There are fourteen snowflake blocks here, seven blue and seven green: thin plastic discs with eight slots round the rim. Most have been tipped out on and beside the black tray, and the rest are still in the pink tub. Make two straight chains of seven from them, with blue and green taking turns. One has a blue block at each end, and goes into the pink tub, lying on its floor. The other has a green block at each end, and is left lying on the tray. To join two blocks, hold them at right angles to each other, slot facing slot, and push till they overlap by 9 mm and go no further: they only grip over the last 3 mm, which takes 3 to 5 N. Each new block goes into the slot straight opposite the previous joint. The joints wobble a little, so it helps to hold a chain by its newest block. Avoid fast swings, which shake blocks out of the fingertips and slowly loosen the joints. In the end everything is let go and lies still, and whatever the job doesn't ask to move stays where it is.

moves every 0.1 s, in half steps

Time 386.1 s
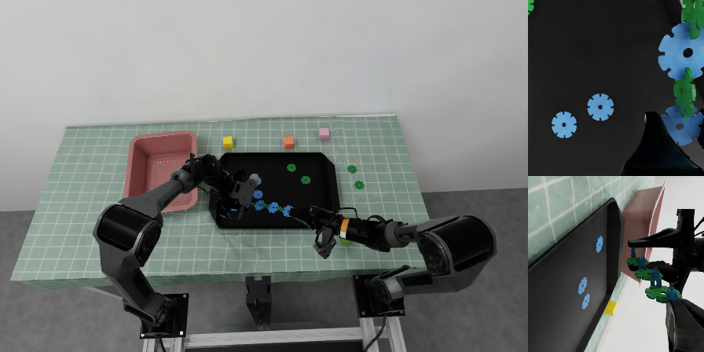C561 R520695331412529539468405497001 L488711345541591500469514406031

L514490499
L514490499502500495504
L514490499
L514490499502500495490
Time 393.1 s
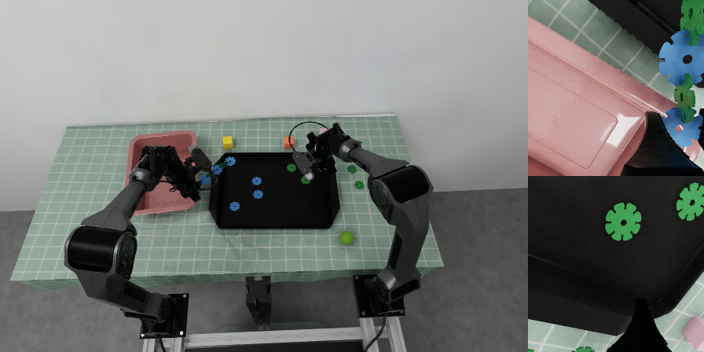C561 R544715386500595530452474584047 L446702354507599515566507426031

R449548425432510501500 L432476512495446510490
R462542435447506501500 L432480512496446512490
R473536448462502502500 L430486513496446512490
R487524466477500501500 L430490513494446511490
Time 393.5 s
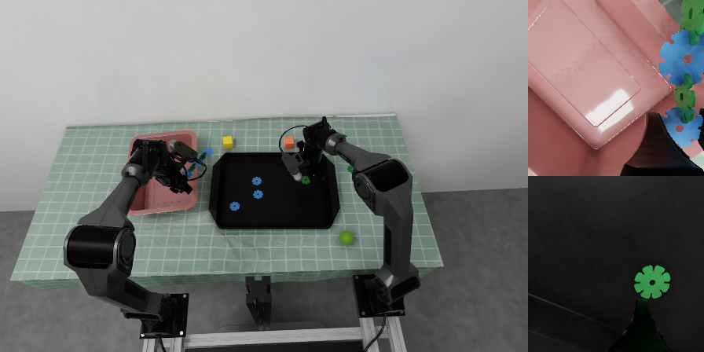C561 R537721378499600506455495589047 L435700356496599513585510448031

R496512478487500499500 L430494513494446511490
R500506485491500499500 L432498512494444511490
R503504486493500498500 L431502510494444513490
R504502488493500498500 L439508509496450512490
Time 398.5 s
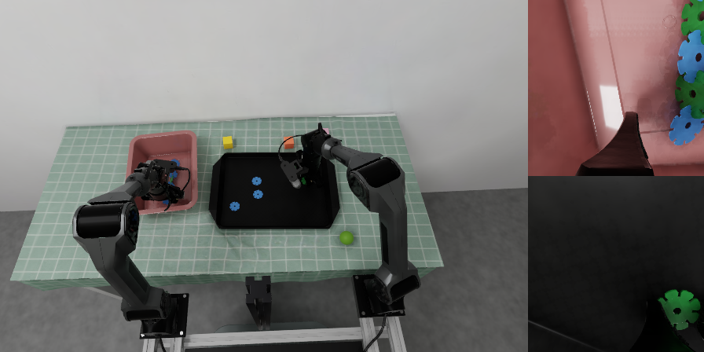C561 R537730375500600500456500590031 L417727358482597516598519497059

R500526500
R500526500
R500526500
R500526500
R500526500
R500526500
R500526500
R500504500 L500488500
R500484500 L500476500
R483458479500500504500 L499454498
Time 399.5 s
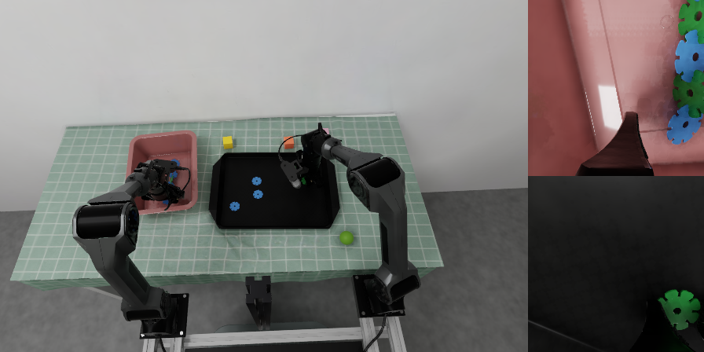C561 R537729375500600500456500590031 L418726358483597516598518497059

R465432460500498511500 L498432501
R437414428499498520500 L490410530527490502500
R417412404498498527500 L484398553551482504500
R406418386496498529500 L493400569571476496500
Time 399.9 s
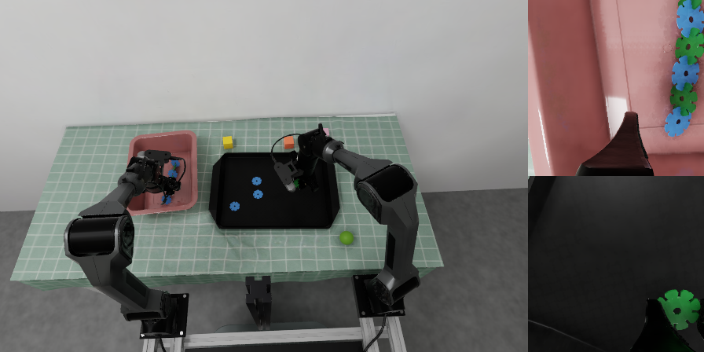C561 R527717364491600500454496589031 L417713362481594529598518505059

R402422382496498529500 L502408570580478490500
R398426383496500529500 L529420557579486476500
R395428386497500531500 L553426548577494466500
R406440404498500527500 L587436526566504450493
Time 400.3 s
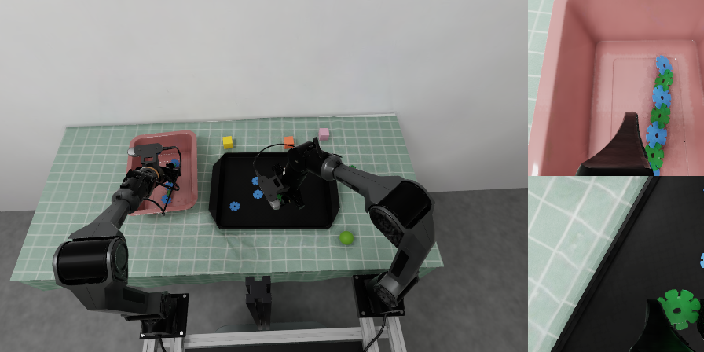C561 R510705344476597497452491587031 L421701371488576564598500518058

R416448423500502522500 L605444510558510445493
R448468456501504514500 L584460501537514458500
R465478477501504508500 L606470480525522449493
R472482489502504506500 L631478457519530439493
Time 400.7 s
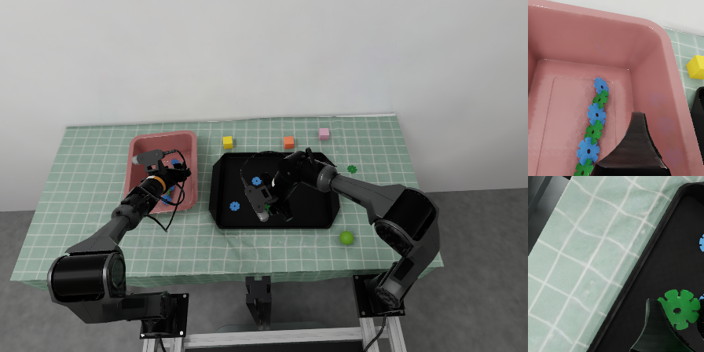C561 R502701336471596496453489587031 L435697370511561578595470510049

R479486495502504506500 L649484431510534427489
R485488500 L657486417504536423492
R491492504 L653488403492536424489
R494492507 L647490393484538427492
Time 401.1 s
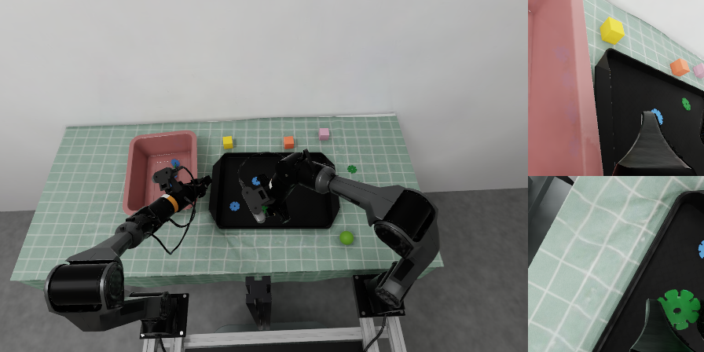C561 R501700335470595496453489588031 L459696357548549573575433496034

R494492507 L637490384476536428489
R494492507 L632490375470538430492
R493492505 L620494384468532440489
R495492504 L610500397467530449492
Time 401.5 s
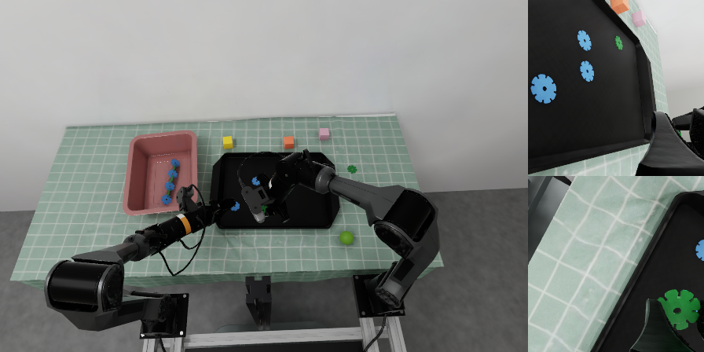C561 R500700335470595497454488588031 L480696338575536555545411498020

R497494503 L585508432474520467500
R498496501 L563510463481510479500
L535506484489504489500
L517502493496502495500
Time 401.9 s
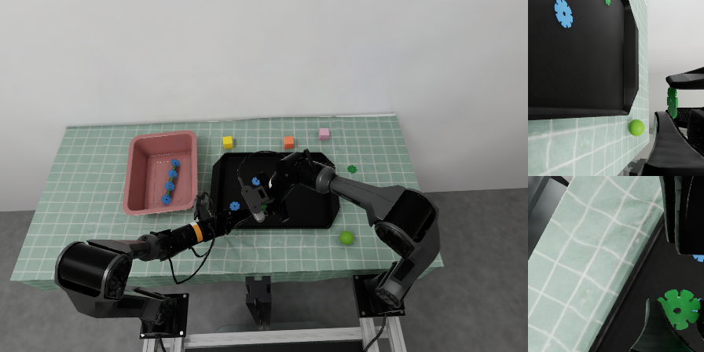C561 R500699335469595498454487588031 L489698332582533547535406505018

L509498494
L508498493
L506498493
L506498493
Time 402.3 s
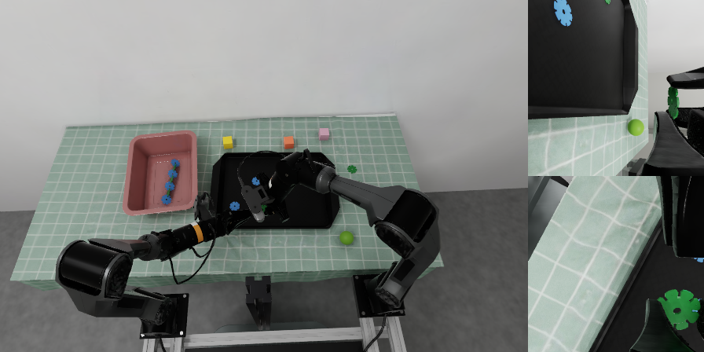C561 R500699335469595498454487588031 L489698332582533547534406505018

L505498496
L503498497
hold
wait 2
L511498500
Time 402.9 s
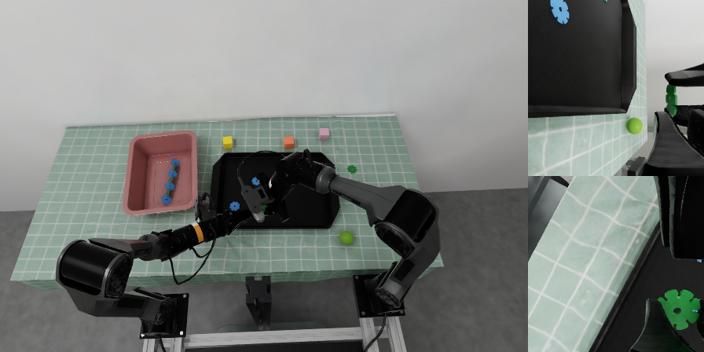C561 R500699335469595498454487588031 L490698331583532546534406505018

L519494505499500498500
L526494511
L526494518501498497500
L524500523
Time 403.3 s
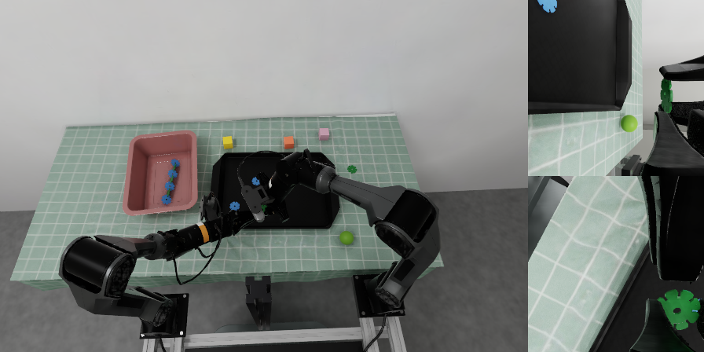C561 R500699335469595498454487588031 L494697331584531545532405505018

L522504524
L522502524
L521500522
L519500521
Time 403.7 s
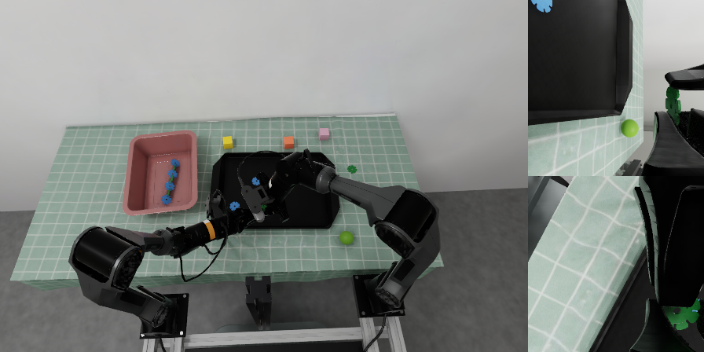C561 R500699335469595498454487588031 L497699333584531545532405505018

L515502518
L510500515
L505496513
L502494510503500501482
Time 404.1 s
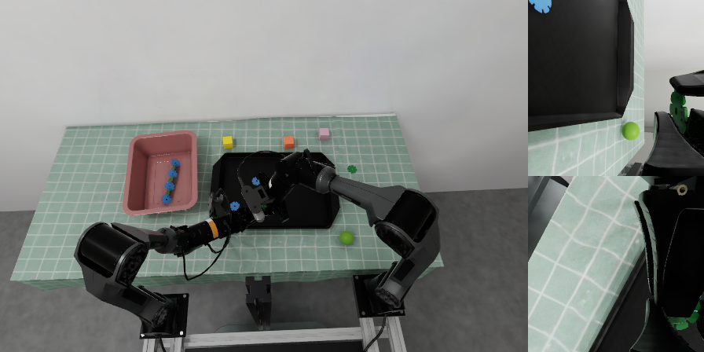C561 R500699335469595498454487588031 L499699334583531545532406506012

L502494510503500501482
L501494508
L501496508
L501496508
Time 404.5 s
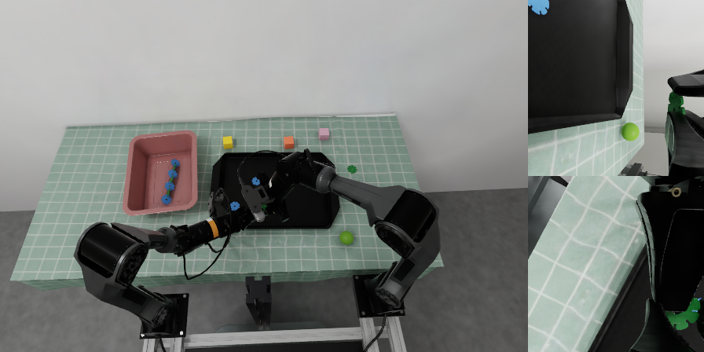C561 R500699336469595498454487588031 L499699335583531545532406505001

L500498506
L500498504
hold
hold
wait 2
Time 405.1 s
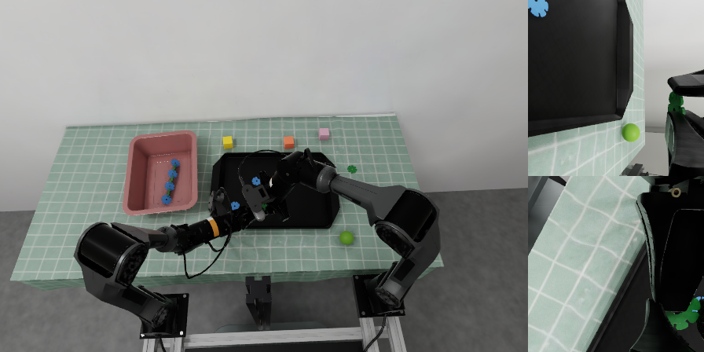C561 R500699336469595498454487588031 L499699335583531545533406505001

R499500498497500499517
R499500496497500499517
R499500498500500500509
hold
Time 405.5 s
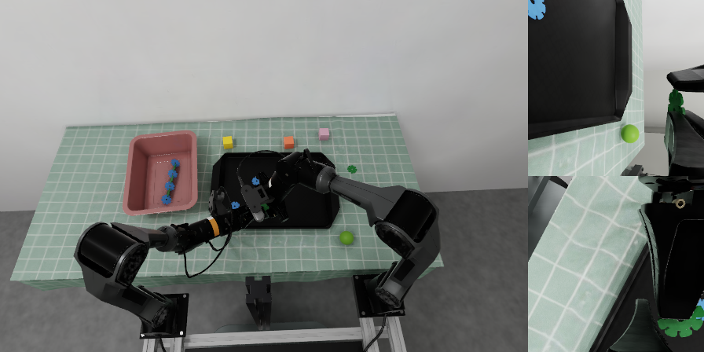C561 R499699335468595498455487588047 L499699336583531546533406504001

R501500504 L499502496
hold
R529494512
R551486525
R551492536497512497500 L499502496516506509500
R539500539494524496500 L499500496533512519500
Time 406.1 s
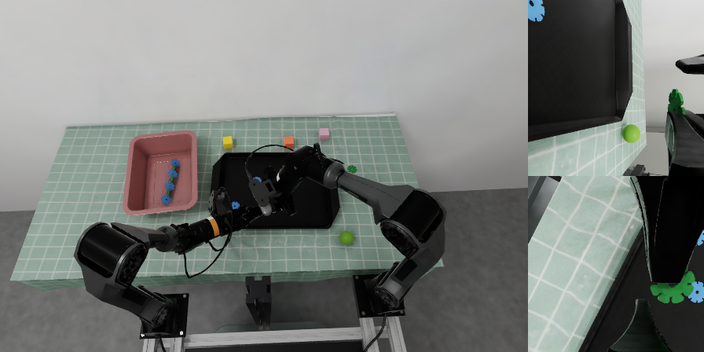C561 R505697339469595498458488590047 L499699336583531546535406500001

R517510549491550493500 L496500495558520533500
R504514565488572492500 L496500495575526544500
R495522575487584488500 L494500496585530548500
R493526576486590486500 L496498495591532550500
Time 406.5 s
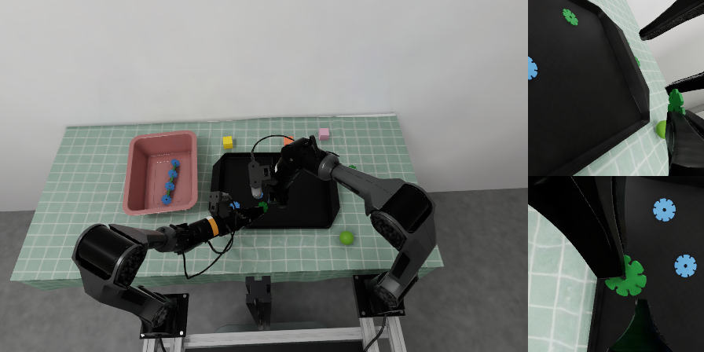C561 R504699349473596503494495600047 L499698336583532547552425459001

R487530572486590486500 L495498493591532550500
R483534567486592486500 L497496493590532549500
R475540557486590486500 L495498493590532549500
R472546550486590486500 L496498495590532549500
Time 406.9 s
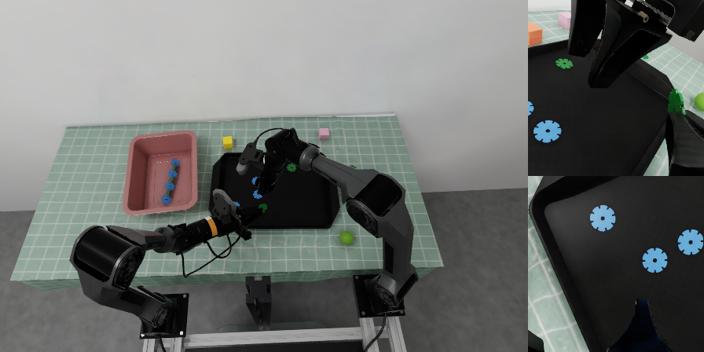C561 R500704360483598506545502589047 L498698335582532547556472422001

R470556533484590487500 L496496495579528542500
R474564521484590487500 L498496494568524536500
R482566509486582486500 L500498494540516521500
R490564502489574487500 L500498496519508510500
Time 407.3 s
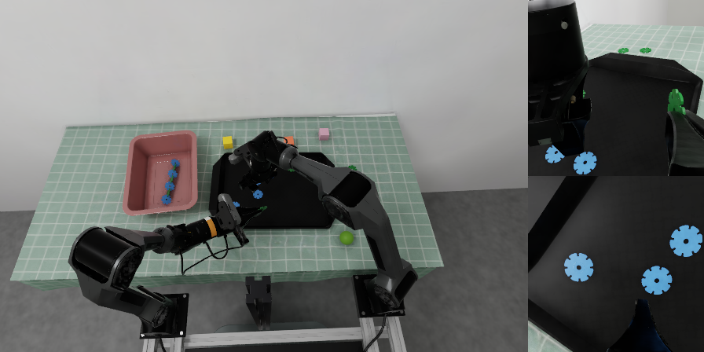C561 R495714363492600504582504557047 L498698334582531547547510412001

R496558501494552490500 L500498496505504502500
R501552502497530493500
R501534504500512496500
R500518506
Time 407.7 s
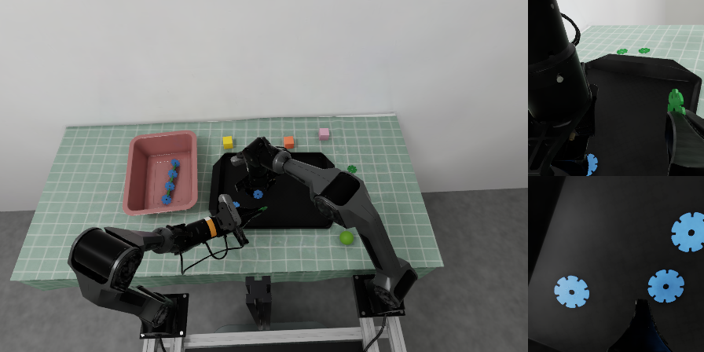C561 R495721362497600501591502541047 L498698334583531547546512412001

R501510508
R501508508
R501508508
R503508507
R502506506
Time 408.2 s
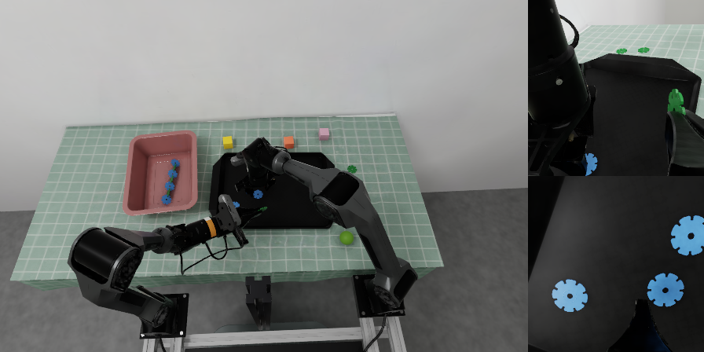C561 R495722363497600502591502541047 L498698334583531547545512412001

R501504504
hold
hold
hold
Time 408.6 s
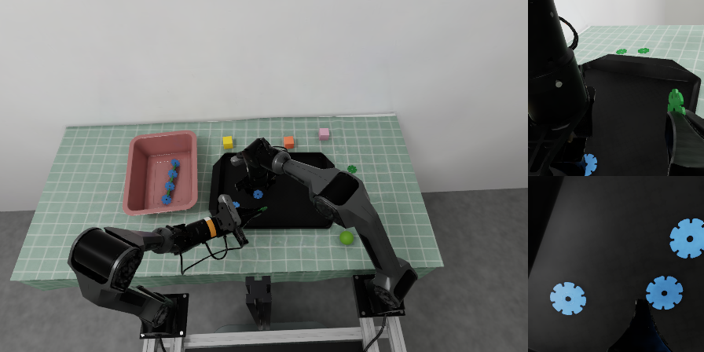C561 R495722363497600503591501541047 L498698334583531547545512412001

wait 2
R499508498499500498500
R499516498497500497500
R499526498496500495500
R498530501496500495500
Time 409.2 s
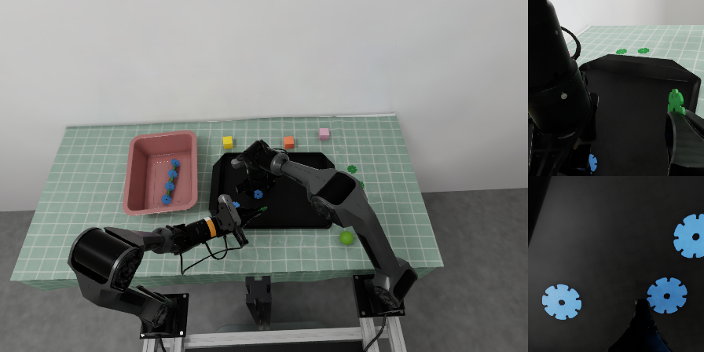C561 R495726363500600501591500541047 L498698334583531547545512412001

R496532501
R496534501
R494526502
R496518501
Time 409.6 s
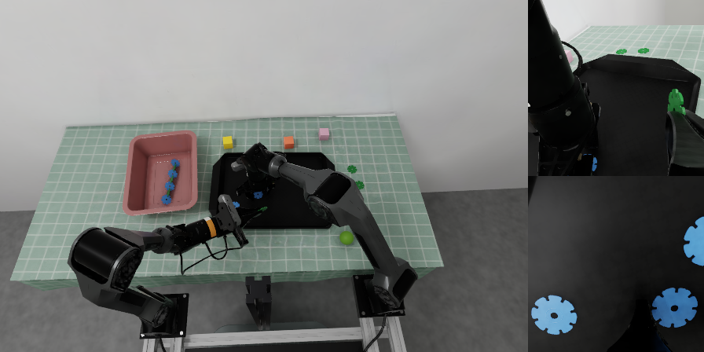C561 R495730363500600500591500541047 L498698334583531547545512412001

R498520501
R500524500
R500522500
R500522500
R499522498499500498478
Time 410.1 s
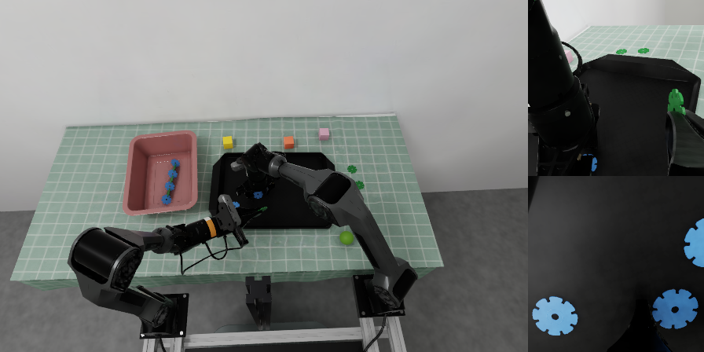C561 R494730363500600501591500542042 L498698334583531547545512412001

R499522498499500498478
R504522499499500498489
R509522501497502497494
R509522501497502497494
R509522501497502497494
R509522501497502497504
R509522501
R509522501
R509522501
R509522501
R509522501
R509522501
R509522501
R509502501
R509480501
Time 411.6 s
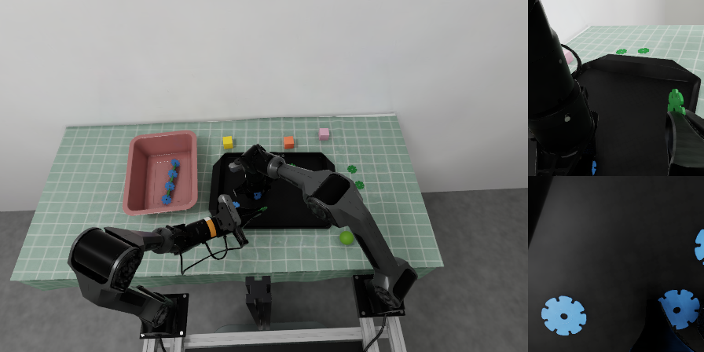C561 R493730363499600501590500543031 L498698334583531547545512412001

R516464513502484499500
R521448526507464502500
R532432539514438508500
R544424541517422511500
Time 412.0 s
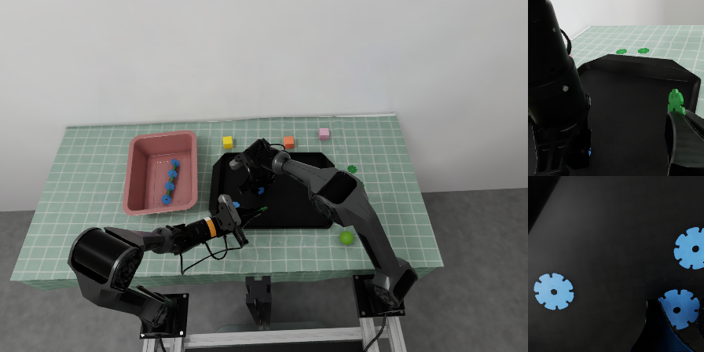C561 R497724366498600504579499561031 L498698334583531547545512412001

R553426520520414512500
R551430499520410514500
R543438472519410516500
R536444454519408516500
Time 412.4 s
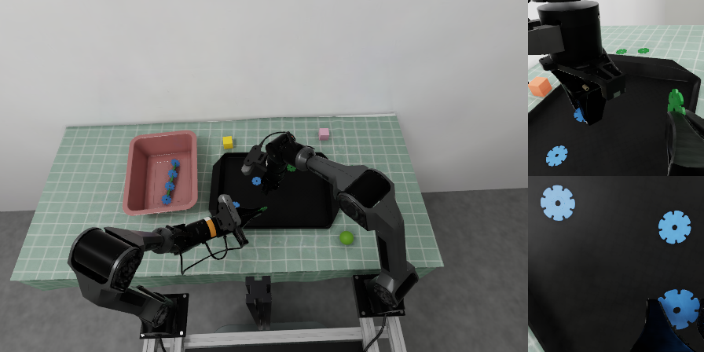C561 R506714364488599509539496592031 L498698334583531547545512412001

R529450442519408516500
R524454435519410516500
R518458431520410518500
R513462428522410517500
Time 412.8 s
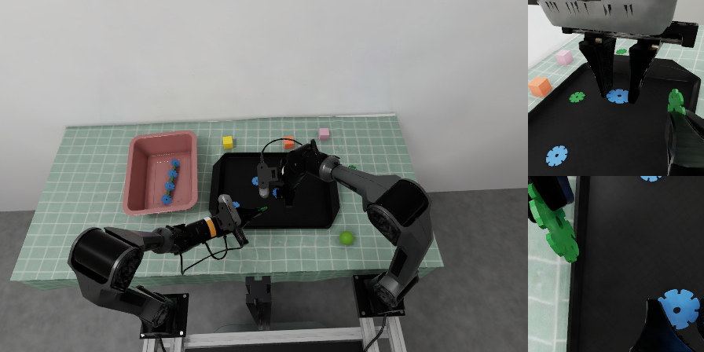C561 R512708351475597508488489599031 L498698334583531547545512412001

R504466434519424516500
R496468439516438513500
R484472459506464509500
R475478473497482503500
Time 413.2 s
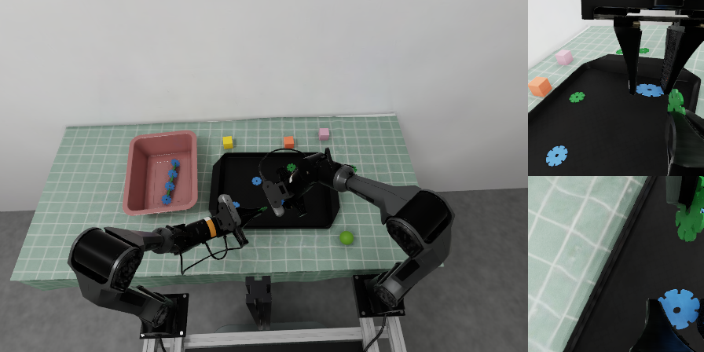C561 R512704343468595505458481589031 L498698334583531547545512412001

R481484484494494502500
R487486490
R491492495
R492492497
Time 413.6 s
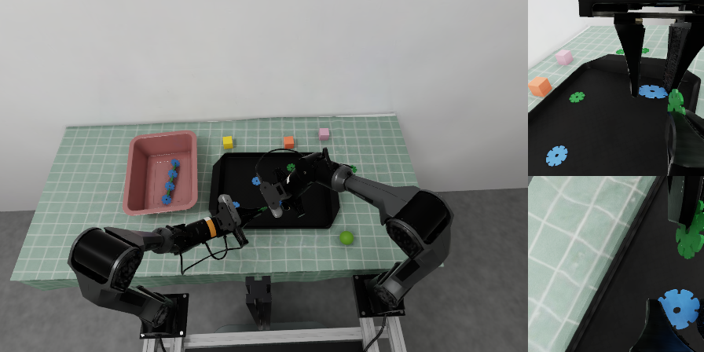C561 R511703342468595504456481588031 L498698334583531547545512412001

R492494497
R494494496
R495496498
R497498499
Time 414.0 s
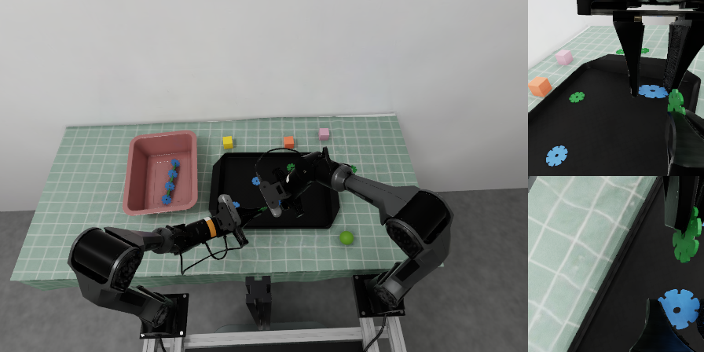C561 R510703342467594503456482588031 L498698334583531547545512412001

hold
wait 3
R499496498
R498494494499500503500
R496490491500502504500
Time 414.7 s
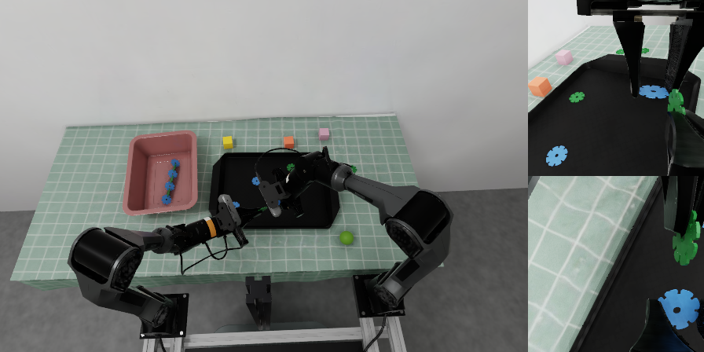C561 R510702341467594502457483589031 L498698334583531547545512412001

R498488490
R497488488500502504500
R499488487
R499492487
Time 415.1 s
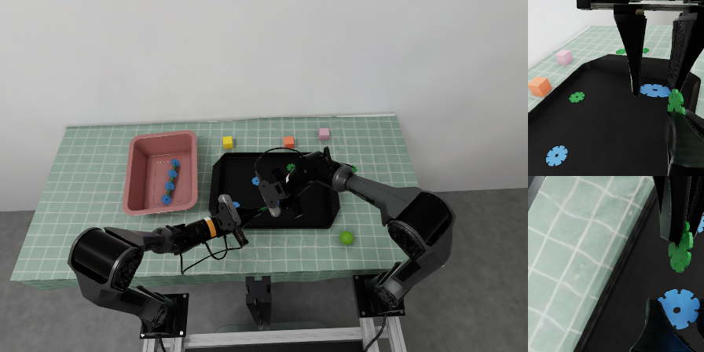C561 R509701340465594502458482589031 L498698334583531547545512412001

R497494488
R497494488498498501500
R496494491
R497494493497498499500
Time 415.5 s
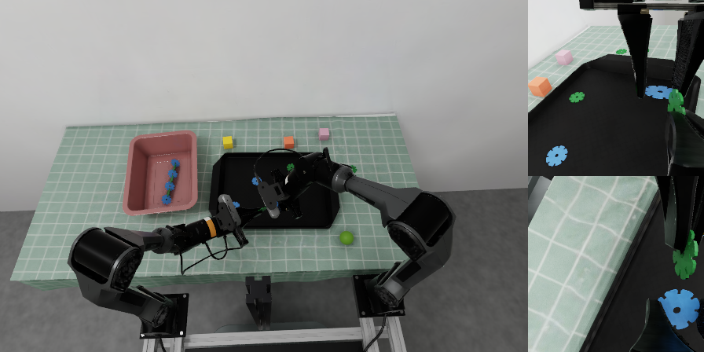C561 R508701339465594501458484589031 L498698334583531547545512412001

R493492494
R495494498
hold
hold
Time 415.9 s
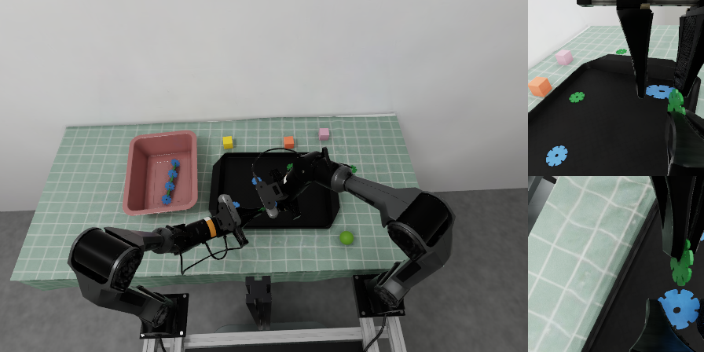C561 R507700338465594500458484589031 L498698334583531547545512412001

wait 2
R499500498
R496500495499498498500
R496500495
R497498497
R497498499
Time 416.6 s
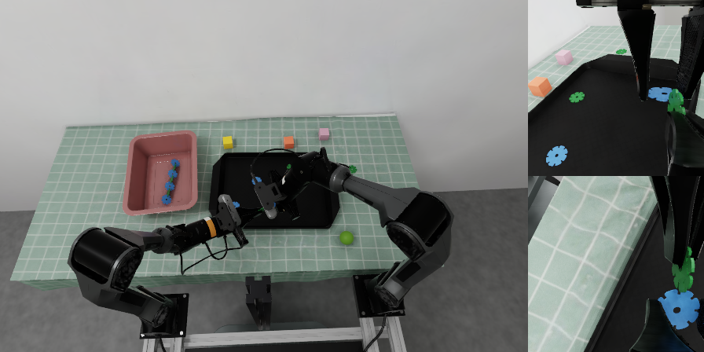C561 R506699338465594499457485589031 L498698334583531547545512412001

R497498499499500498500
R497500499
R497500499
hold
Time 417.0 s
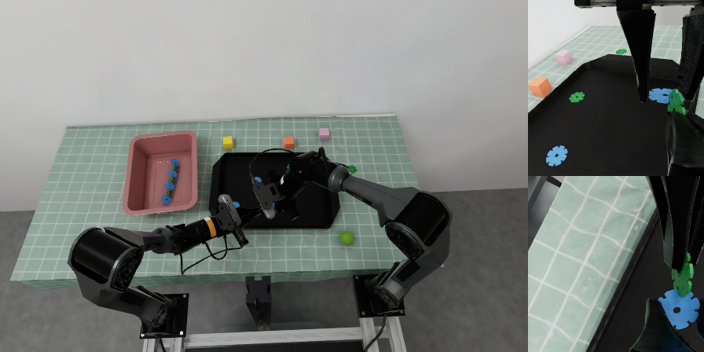C561 R506699337465594499458486589031 L498698334583531547545512412001

hold
hold
hold
R497498499
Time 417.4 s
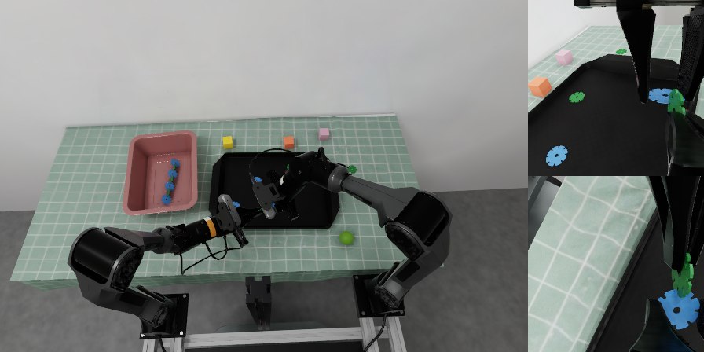C561 R505699337466594499457486589031 L498698334583531547545512412001

R492496497
R489496494
R487496494
R486494492
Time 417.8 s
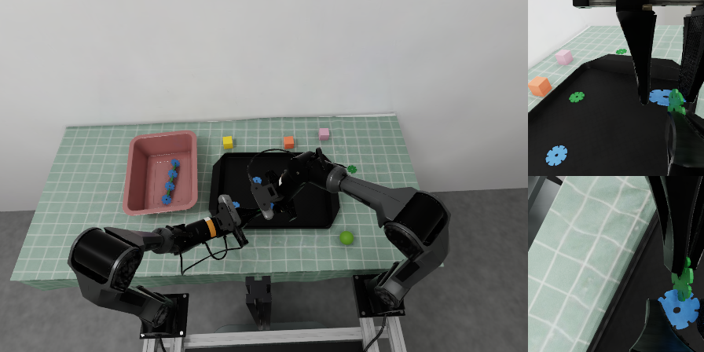C561 R505699337467594499457486589031 L498698334583531547545512412001

R484494493
R486494492
R489496494
R491496493
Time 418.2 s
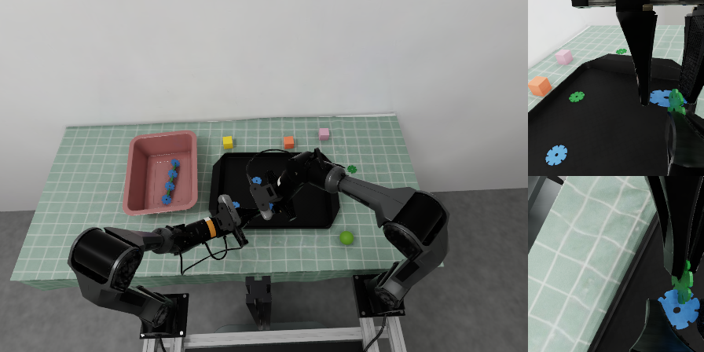C561 R504699337468595499457486589031 L498698334583531547545512412001

R491494493
R491496493
R491496493
R491496495
R491496495
R495496498
R499498498
R499498498499498503517
R497498499499500503517
R500498500499500503510
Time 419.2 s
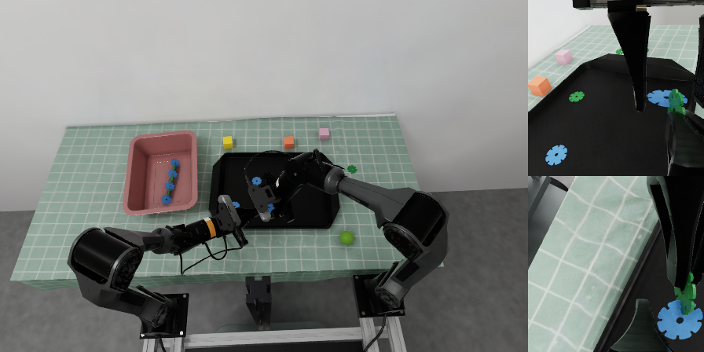C561 R503699335466594497457487589047 L498698334583531547545512412001

R507500508
R511500513
R511502513
R537494524
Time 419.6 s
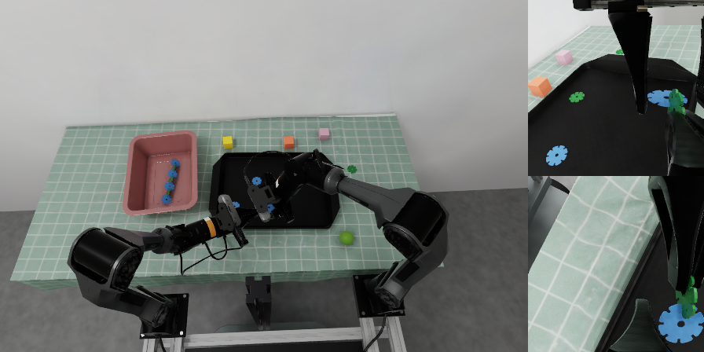C561 R503698335465594497457487589047 L498698334583531547545512412001

R560488532
R562496538499512496500 L498500501483494489500
R554508535493522494500 L498500501466488479500
R544522545488548492500 L497500499441478465500
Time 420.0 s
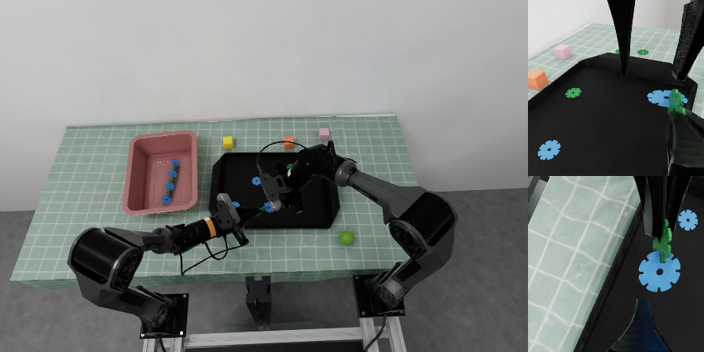C561 R510697343465594501464486592047 L498697334583531546549499413001

R540530559485568489500 L495500498423474457500
R539538573482582488500 L495502498413470453500
R535538583485588489500 L492502497409468450500
R530536587487590488500 L493504494410470451500
